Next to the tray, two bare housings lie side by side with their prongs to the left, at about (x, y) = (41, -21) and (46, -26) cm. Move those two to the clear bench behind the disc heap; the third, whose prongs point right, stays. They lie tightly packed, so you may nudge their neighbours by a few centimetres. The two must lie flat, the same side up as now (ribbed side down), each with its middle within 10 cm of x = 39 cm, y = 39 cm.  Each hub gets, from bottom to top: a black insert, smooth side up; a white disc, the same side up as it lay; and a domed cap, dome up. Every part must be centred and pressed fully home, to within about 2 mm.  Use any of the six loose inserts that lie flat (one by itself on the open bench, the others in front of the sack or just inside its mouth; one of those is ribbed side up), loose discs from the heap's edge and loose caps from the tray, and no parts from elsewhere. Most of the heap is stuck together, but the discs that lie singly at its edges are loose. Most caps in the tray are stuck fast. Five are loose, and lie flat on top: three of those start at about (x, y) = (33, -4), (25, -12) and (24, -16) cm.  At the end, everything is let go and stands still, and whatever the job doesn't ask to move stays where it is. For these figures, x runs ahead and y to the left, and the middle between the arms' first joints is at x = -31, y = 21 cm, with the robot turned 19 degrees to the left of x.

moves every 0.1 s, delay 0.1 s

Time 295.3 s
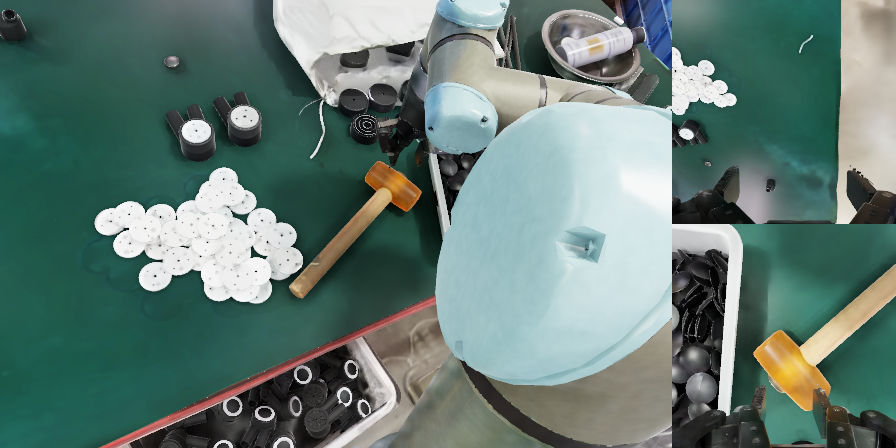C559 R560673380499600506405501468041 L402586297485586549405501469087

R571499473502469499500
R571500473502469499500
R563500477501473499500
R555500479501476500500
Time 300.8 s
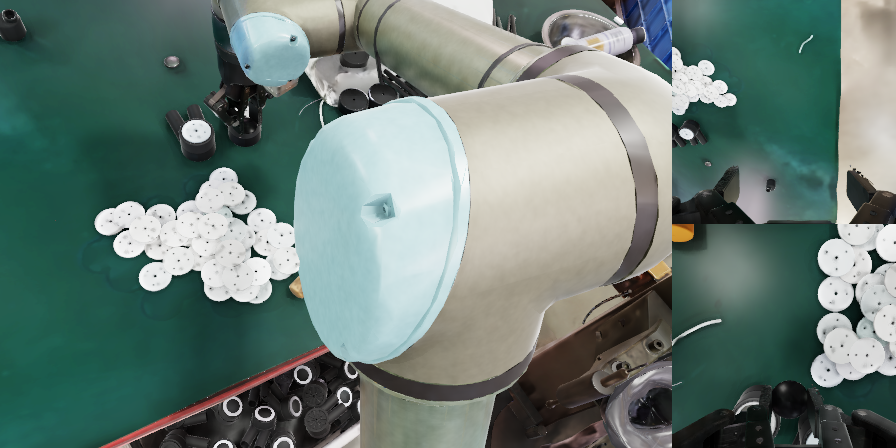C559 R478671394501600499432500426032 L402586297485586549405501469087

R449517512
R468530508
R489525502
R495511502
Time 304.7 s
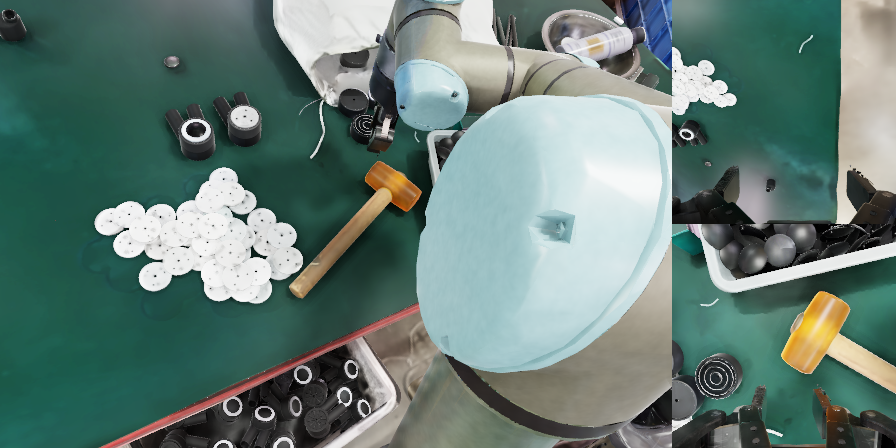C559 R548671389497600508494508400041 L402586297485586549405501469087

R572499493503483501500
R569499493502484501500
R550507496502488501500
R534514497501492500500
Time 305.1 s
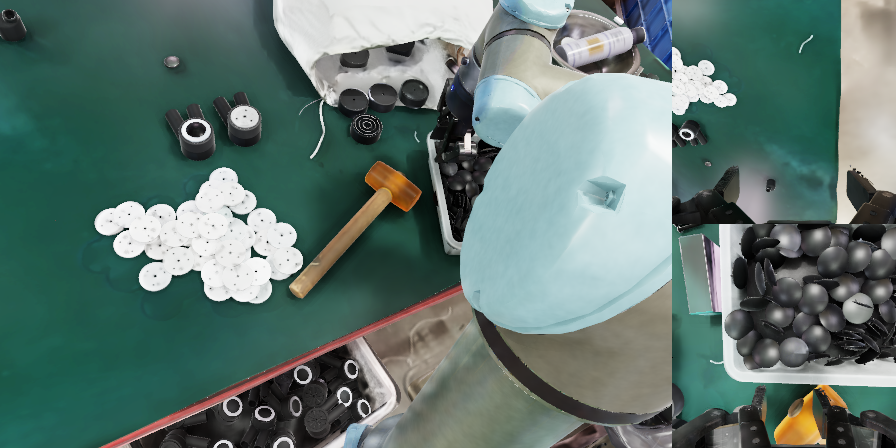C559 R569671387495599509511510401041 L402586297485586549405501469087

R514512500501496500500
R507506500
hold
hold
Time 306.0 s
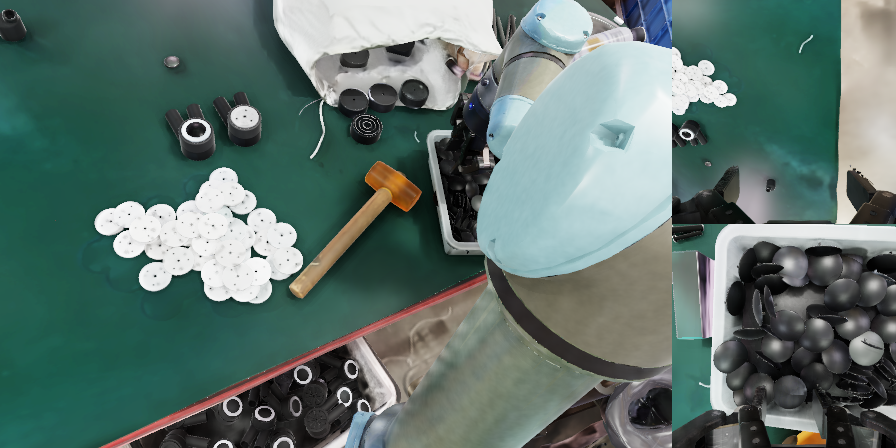C559 R572680388494599510514511402041 L402586297485586549405501469087

R499511501
R499507500
R499503500
hold
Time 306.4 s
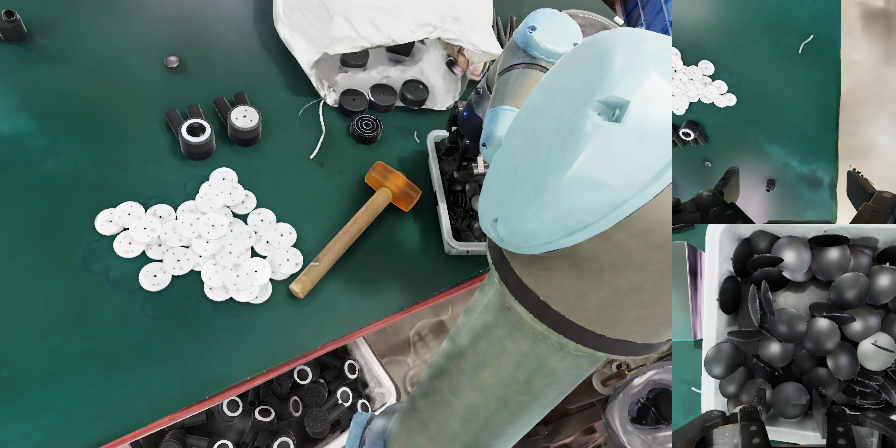C559 R572682388495599510514511402041 L402586297485586549405501469087

hold
hold
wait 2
R500501500500500500485
R500501500500500500485
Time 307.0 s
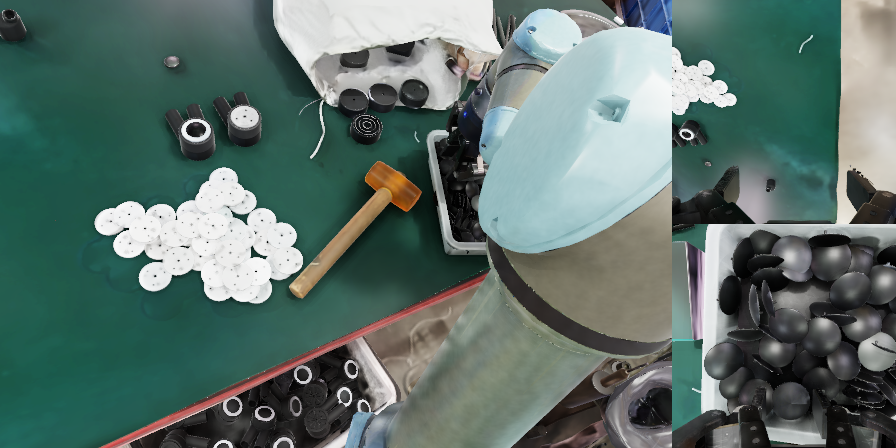C559 R572682389495599510514511402041 L402586297485586549405501469087

R499501500499500500486
R500500500500500500495
R500500500500500500495
R500499498500500500495
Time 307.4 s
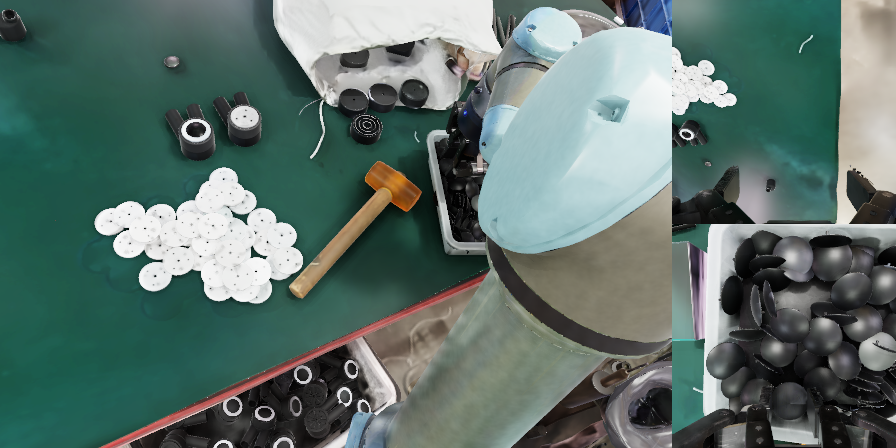C559 R572682389495599510514511402032 L402586297485586549405501469087

hold
hold
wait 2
R498484501
R496469501
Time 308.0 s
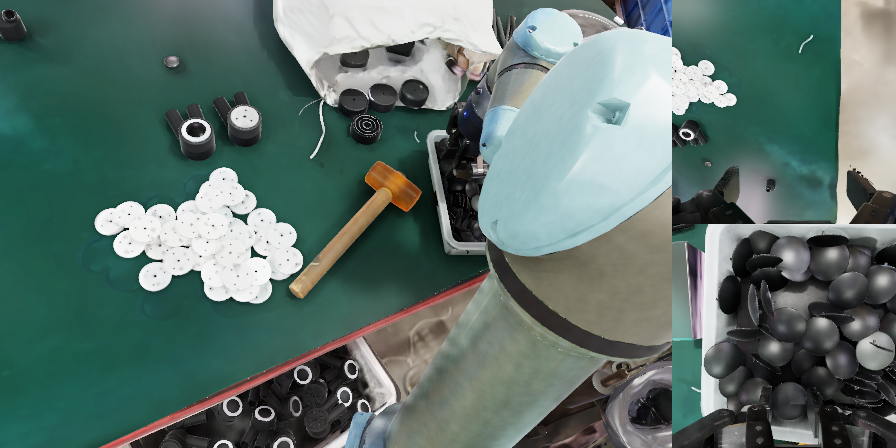C559 R572679388495599510515511402032 L402586297485586549405501469087

R475468507
R456479511499500499490
R438492515498500499490
R434497516497500499490
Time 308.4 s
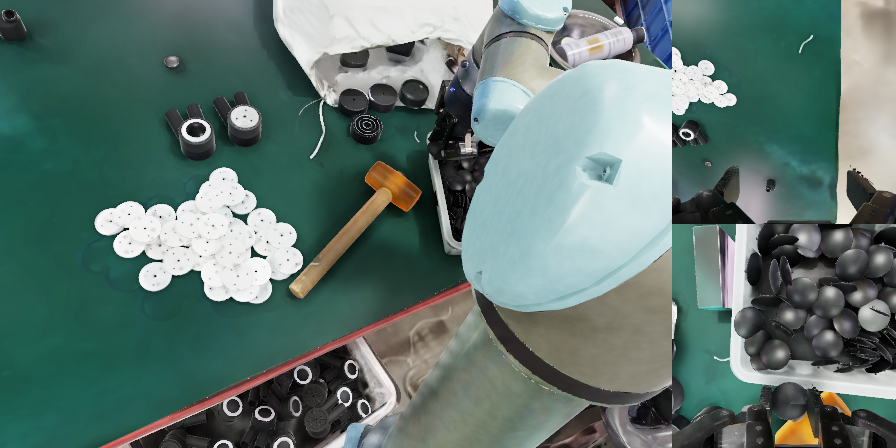C559 R555671392496600509515509402032 L402586297485586549405501469087

R431501516
R431501516497500499490
R431501516
R430501517497501499490
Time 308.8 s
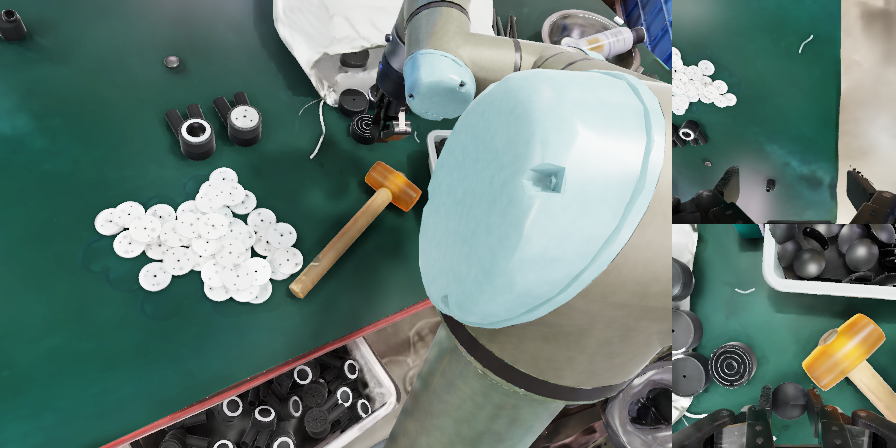C559 R530671397497600505515506401032 L402586297485586549405501469087

R431501516498501499490
R431501516497500498490
R431501516
R430501516497500499490
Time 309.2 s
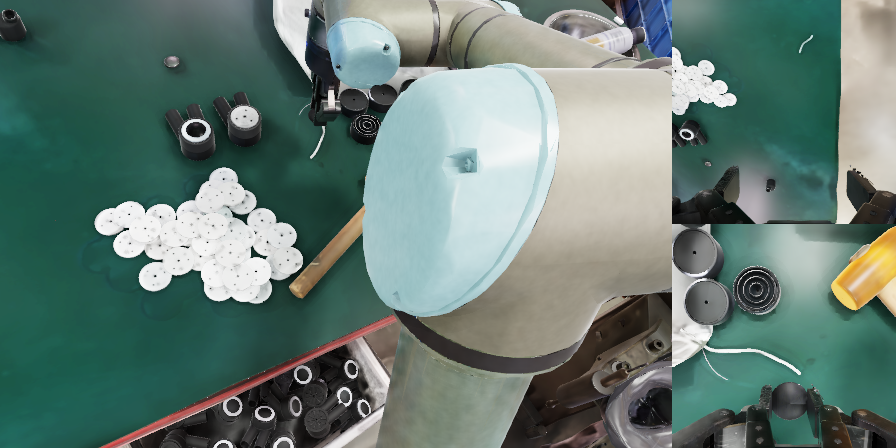C559 R507671402498600503515503401032 L402586297485586549405501469087

R434504515
R438506514497500499490
R458518509
R475529506
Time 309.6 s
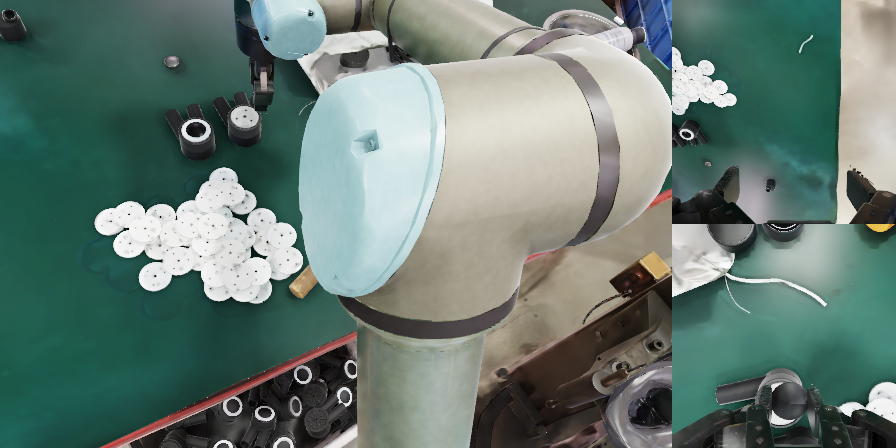C559 R485675407499600500515500401032 L402586297485586549405501469087

R493524502
R497511501
hold
hold
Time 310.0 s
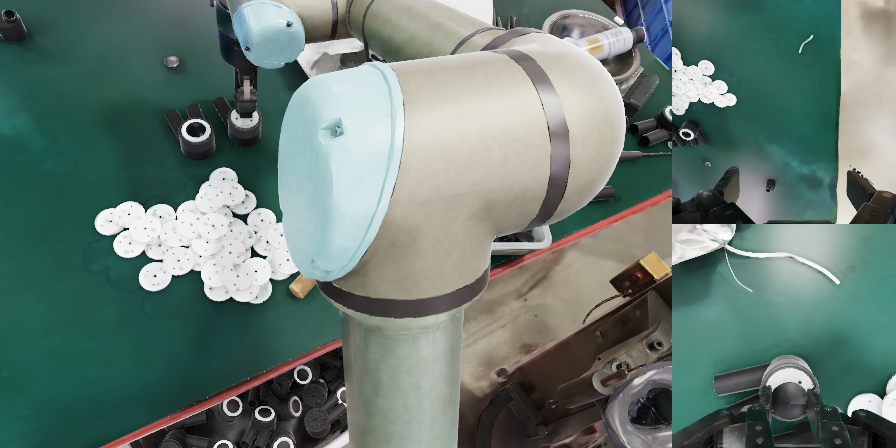C559 R483679407499600500515500401032 L402586297485586549405501469087

hold
R500504499
R499507499
R499511499
R499513499
R500512499
R500510500
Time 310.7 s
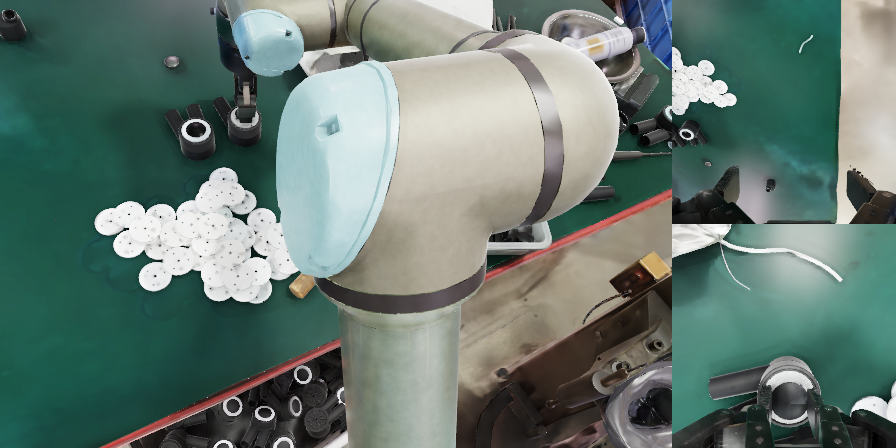C559 R483683407499600500515500401032 L402586297485586549405501469087

R500506500
R500503500
R500503499
R500503499
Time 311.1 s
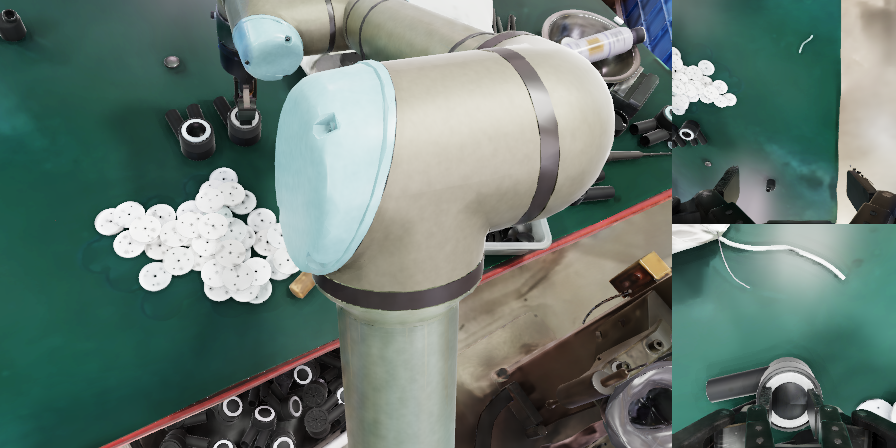C559 R483684407499600500515500401032 L402586297485586549405501469087

R500502499500500500514
R500500499500500500510
R500500499500500500510
hold
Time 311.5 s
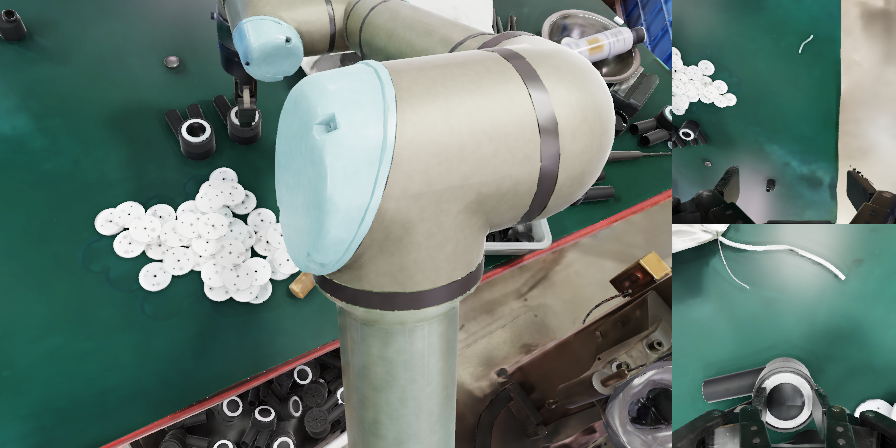C559 R483684407499600500515500401042 L402586297485586549405501469087

hold
hold
hold
R498485499
R496469499
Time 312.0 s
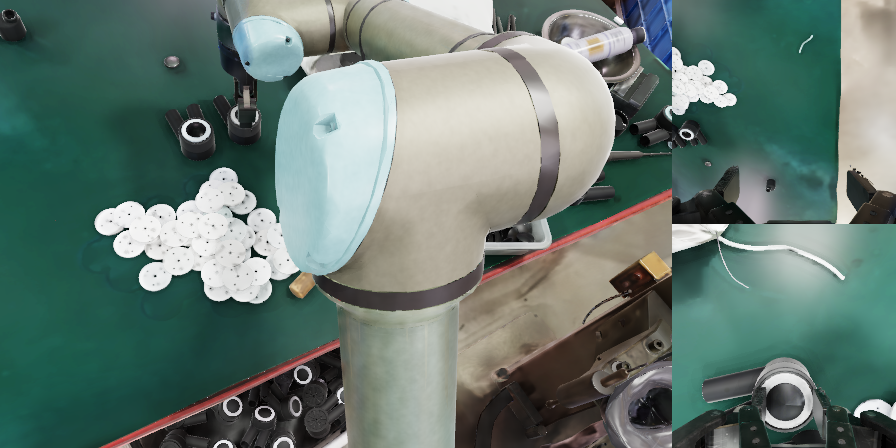C559 R483683406499600500515500401041 L402586297485586549405501469087

R485456496500500500540
R475455493500500500540
R471461492500500500540
R474466493500500500532
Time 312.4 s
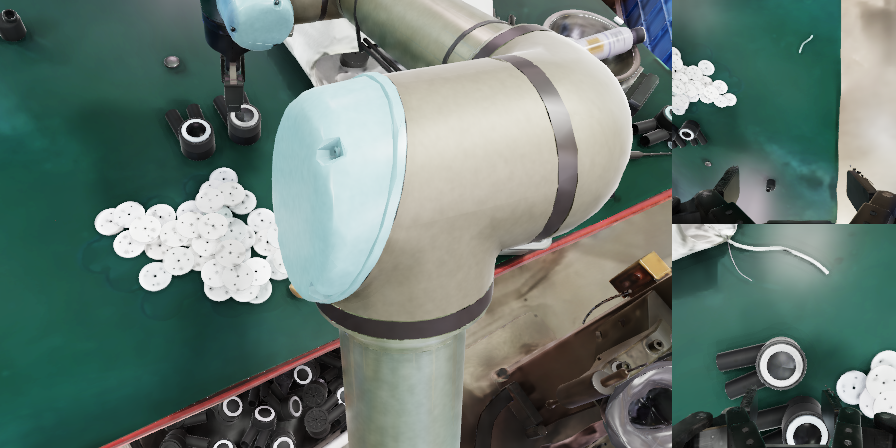C559 R475666404499600500515500401073 L402586297485586549405501469087

R485481496500500500520
R494491498500500500508
hold
hold
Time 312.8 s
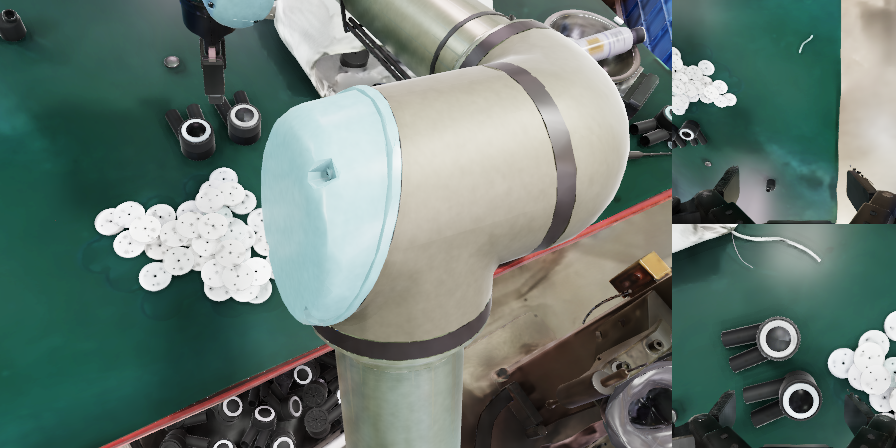C559 R472663403499600500515500401088 L402586297485586549405501469087

hold
hold
hold
hold
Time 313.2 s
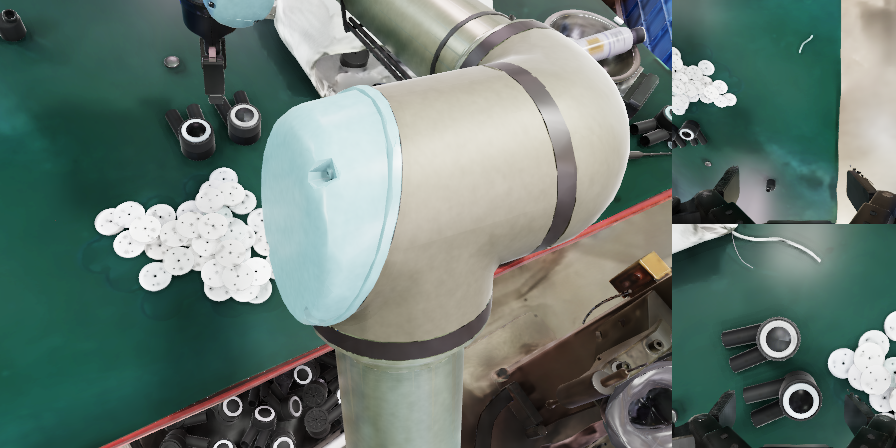C559 R472663403499600500515500401088 L402586297485586549405501469087

hold
hold
hold
hold
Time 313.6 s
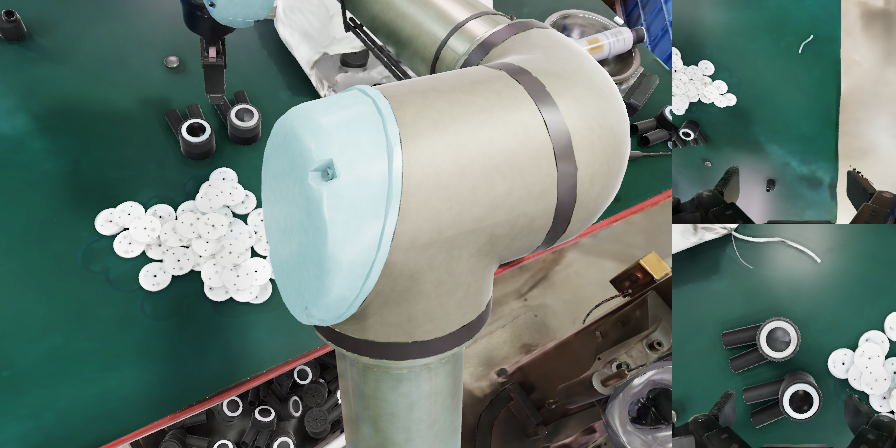C559 R472663403499600500515500401088 L402586297485586549405501469087

hold
hold
hold
hold
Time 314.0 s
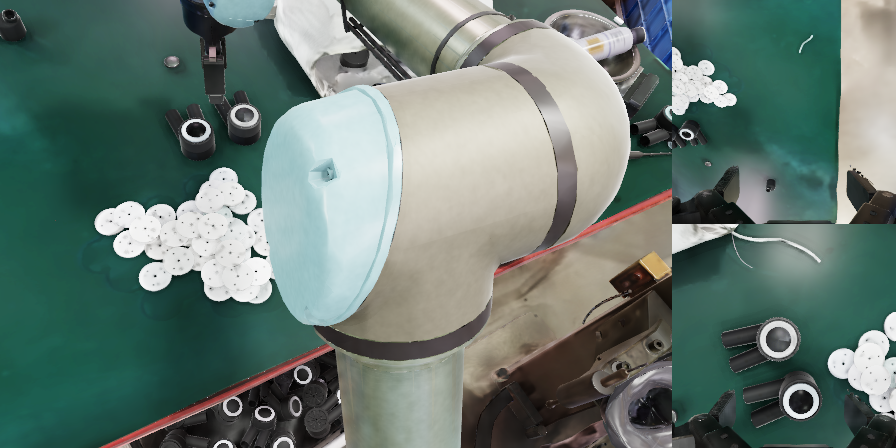C559 R472663403499600500515500401088 L402586297485586549405501469087

done
